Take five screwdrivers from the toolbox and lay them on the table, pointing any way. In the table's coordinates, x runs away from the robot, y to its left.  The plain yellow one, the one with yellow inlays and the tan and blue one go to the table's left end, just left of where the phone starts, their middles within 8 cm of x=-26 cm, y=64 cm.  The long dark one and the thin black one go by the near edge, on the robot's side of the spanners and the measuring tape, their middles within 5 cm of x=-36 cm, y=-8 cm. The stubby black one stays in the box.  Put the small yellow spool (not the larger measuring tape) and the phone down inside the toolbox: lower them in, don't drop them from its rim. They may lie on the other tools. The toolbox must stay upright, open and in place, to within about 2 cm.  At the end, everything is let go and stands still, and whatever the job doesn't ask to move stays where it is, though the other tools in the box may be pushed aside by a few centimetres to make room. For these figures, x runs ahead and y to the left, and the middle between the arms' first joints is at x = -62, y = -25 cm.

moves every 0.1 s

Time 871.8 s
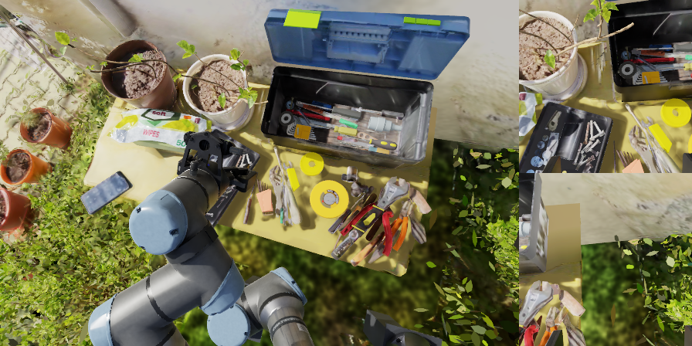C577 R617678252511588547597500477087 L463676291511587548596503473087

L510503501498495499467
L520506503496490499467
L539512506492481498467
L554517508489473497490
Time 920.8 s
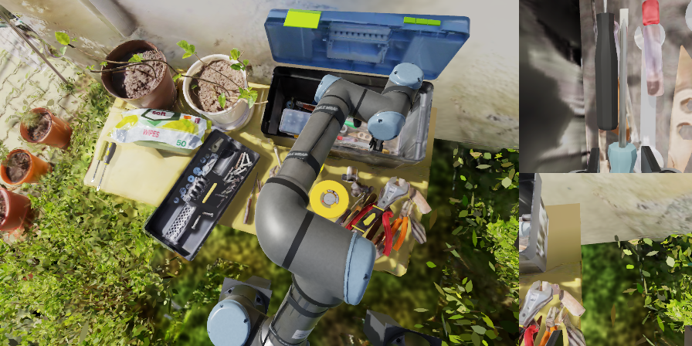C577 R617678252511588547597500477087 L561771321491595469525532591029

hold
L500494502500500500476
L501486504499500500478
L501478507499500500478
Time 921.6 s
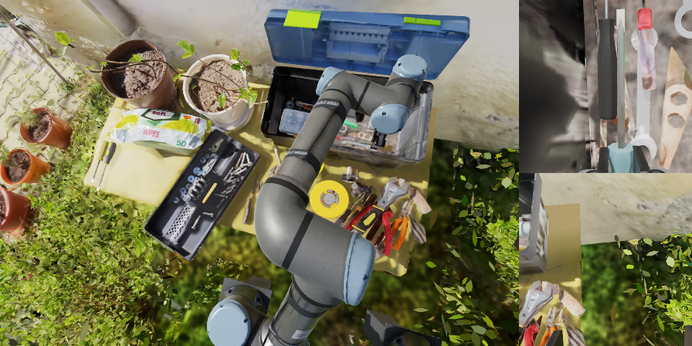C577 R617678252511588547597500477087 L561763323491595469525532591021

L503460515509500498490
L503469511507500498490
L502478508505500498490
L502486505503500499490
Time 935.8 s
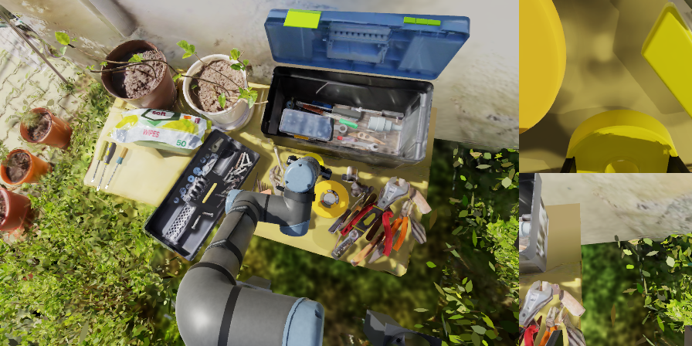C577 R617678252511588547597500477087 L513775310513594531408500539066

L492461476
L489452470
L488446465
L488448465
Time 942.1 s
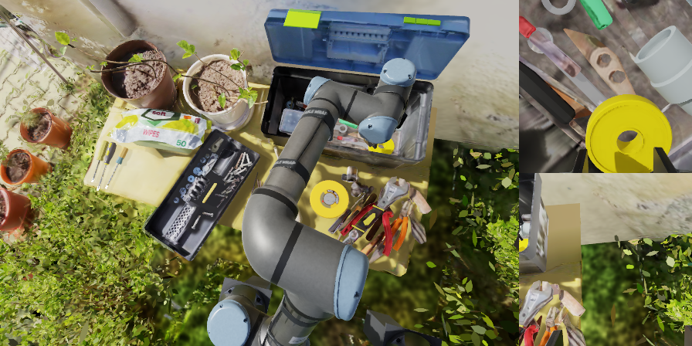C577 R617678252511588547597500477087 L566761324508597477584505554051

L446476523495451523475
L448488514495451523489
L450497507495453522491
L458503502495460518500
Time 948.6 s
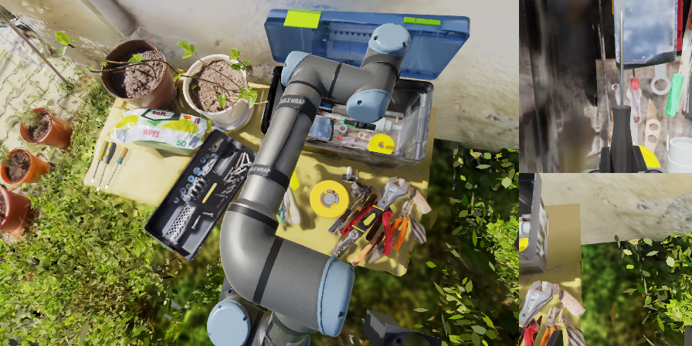C577 R617678252511588547597500477087 L544731329497598483526518595019

L465436435512499498490
L457459417510500498490
L451480406508500499490
L448493400507500499490
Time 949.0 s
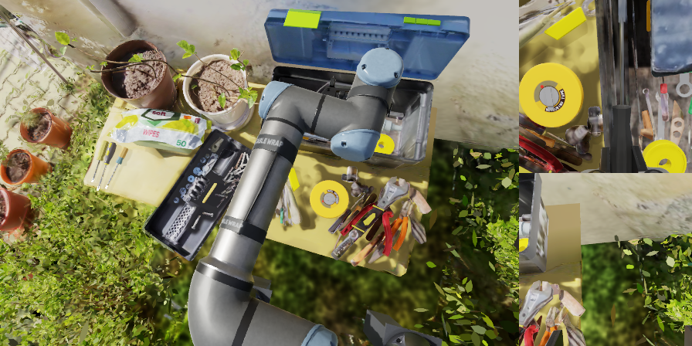C577 R617678252511588547597500477087 L534718311498600492526509596019

L446503397506500499490
L445510396506500499490
L446521398506500499490
L447531399506500499490
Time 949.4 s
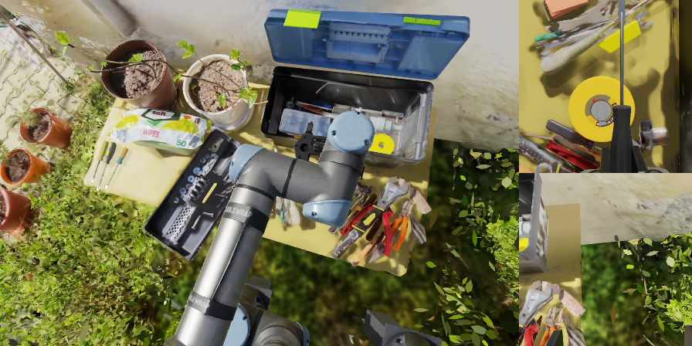C577 R617678252511588547597500477087 L521719287499600497526503596019

L450548407504500499490
L454563414503500499490
L460579427
L464591436
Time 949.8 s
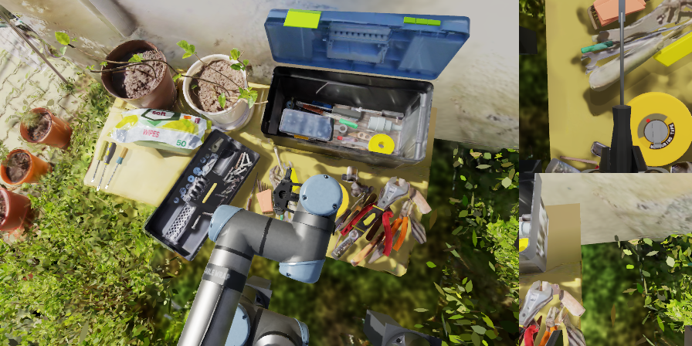C577 R617678252511588547597500477087 L510732266500600500526500597019

L471598449
L476601458
L484593471
L490583480
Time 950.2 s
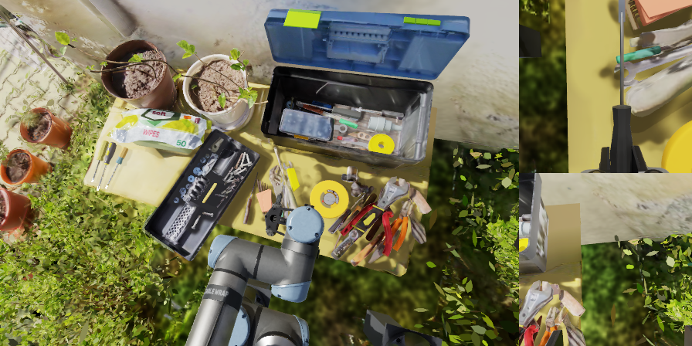C577 R617678252511588547597500477087 L504756256500600500526500597019

L494567488
L497553493
L498540495
L499532497
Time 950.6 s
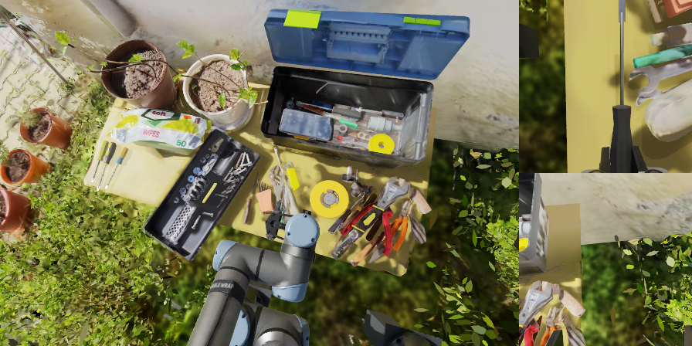C577 R617678252511588547597500477087 L503769254500600500526500597019

L499524498500500500514
L500517498500500500510
L500511498500500500510
L500507498499500500510
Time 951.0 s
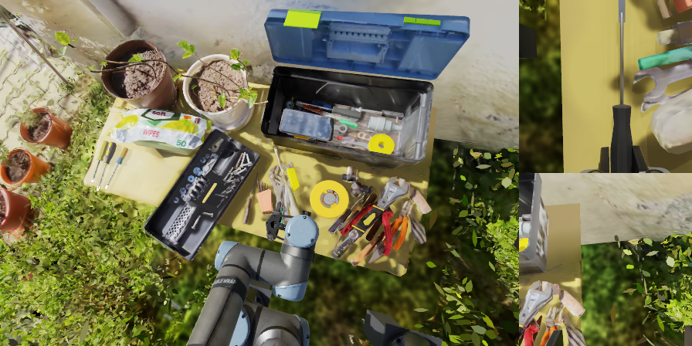C577 R617678252511588547597500477087 L503774254500600500526499596025

L500504499499500500509
L500503499
L500502499
hold
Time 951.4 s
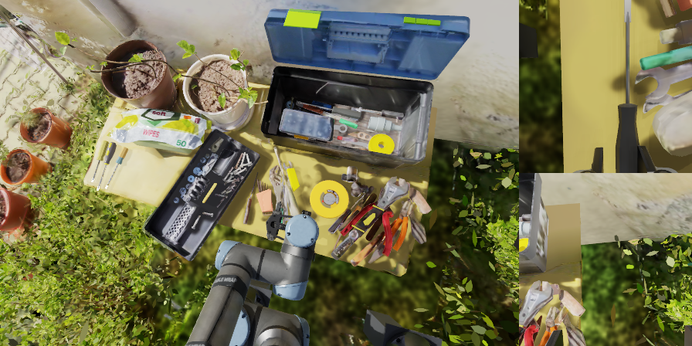C577 R617678252511588547597500477087 L503775253500600500526500596028

hold
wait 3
L500487500
L500475500
L503453505501500500510
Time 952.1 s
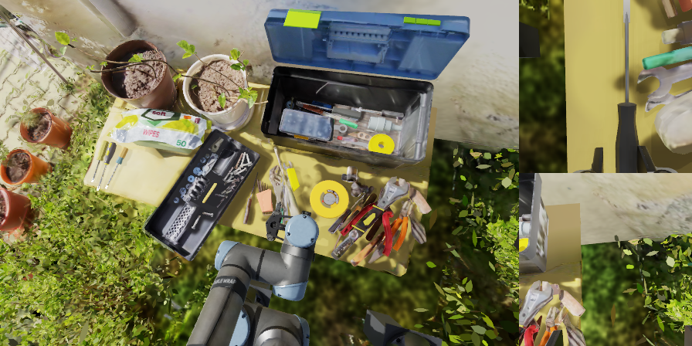C577 R617678252511588547597500477087 L503773253500600499526501596028

L505435510501500500510
L511417519501500500510
L515405527501500500510
L520398535
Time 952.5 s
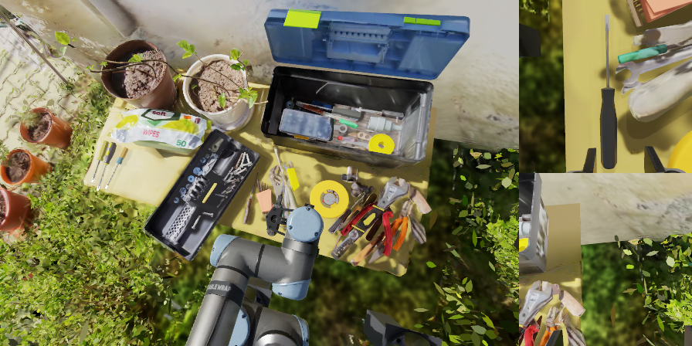C577 R617678252511588547597500477087 L505755257500600500526500597038

L523395541
L529402553
L533409563
L539426576502500500500
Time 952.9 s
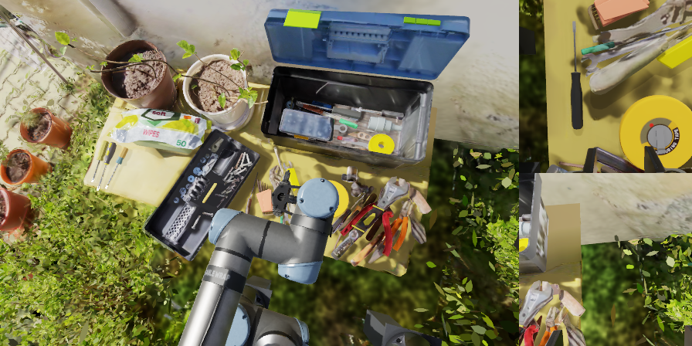C577 R617678252511588547597500477087 L510734267500600500526500597038

L544440586503500500500
L548458595504500500500
L550472601505500500500
L551483605505500500500
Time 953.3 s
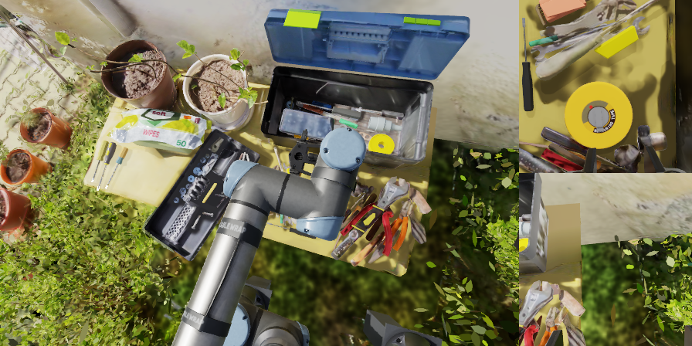C577 R617678252511588547597500477087 L520720288500600502526498597038

L552489607505501500500
L551496608505501500500
L550502608505501501500
L542520605507501501500
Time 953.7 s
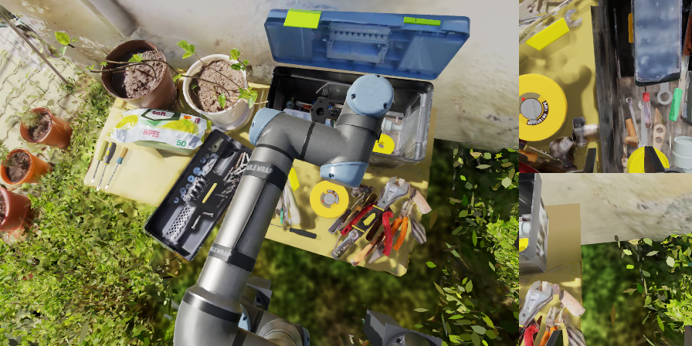C577 R617678252511588547597500477087 L534718317500600507527493596038

L534537602508500501500
L518560588511500500500
L505578575512500500500
L493586559512500500500
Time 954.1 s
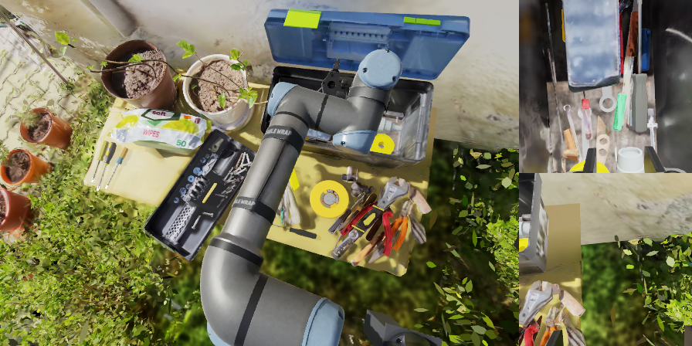C577 R617678252511588547597500477087 L540727337500599514527487595038

L485590546511500500500
L483579534510501500500
L484568526508501500500
L488547517506500500500
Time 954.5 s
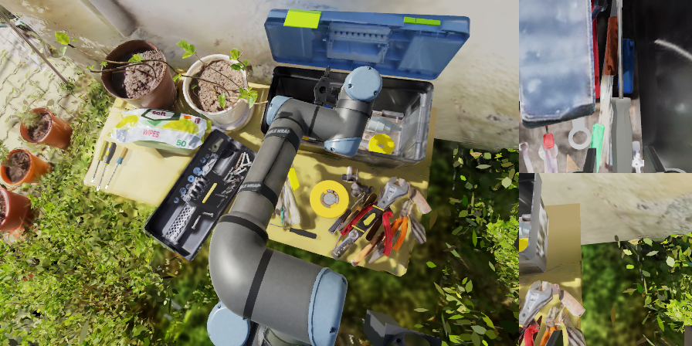C577 R617678252511588547597500477087 L536749349500597523527478594038

L492530510503500501500
L496517505
L498509502
L499505501
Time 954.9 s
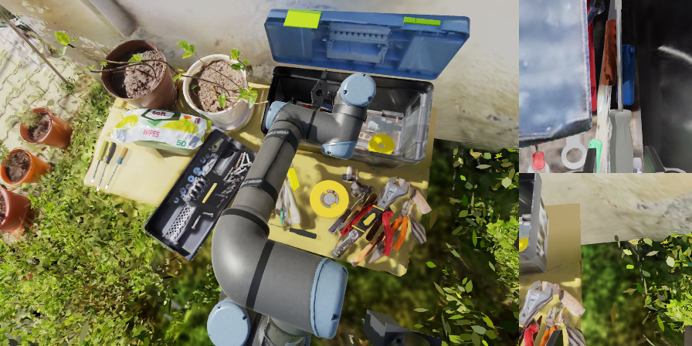C577 R617678252511588547597500477087 L535755350499597525527476593038

L500502501
hold
hold
hold
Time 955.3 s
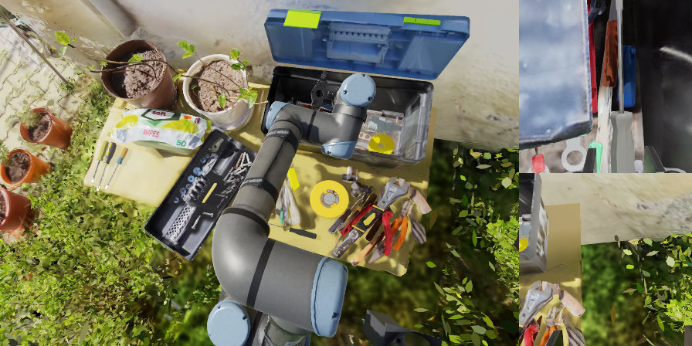C577 R617678252511588547597500477087 L535755351499597525527476593038

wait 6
L500511503503500499500
L500521507505500498500
L500533511507500497500
L500542513507500497500
L499540513506500498500
